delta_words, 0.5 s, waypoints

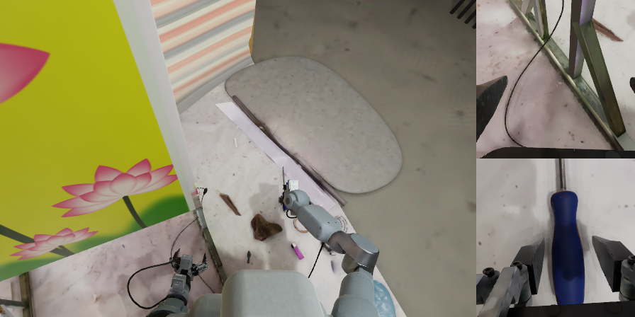R 269 1525 554, 1 94 34, 100 -1 -1, 45. L -158 1325 264, 10 60 80, 99 2 -15, 101. Camera 1549, 2 89 46, 100 -2 0

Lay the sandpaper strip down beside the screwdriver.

R left 82 up 58 near 4 tipaway 5 ccw 10 tipleft 2 open 1
